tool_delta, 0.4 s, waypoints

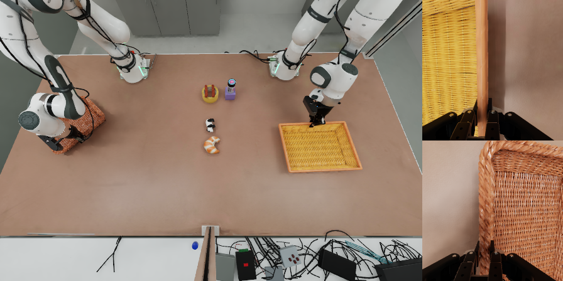R -765 887 344, -20 96 19, -71 -28 65, 18. L 581 888 408, 1 95 -30, -3 30 95, 15. Camera 938, -1 94 33, 100 1 0

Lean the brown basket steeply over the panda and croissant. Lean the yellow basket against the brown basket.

R401414412528504477482 L634480423468493459485
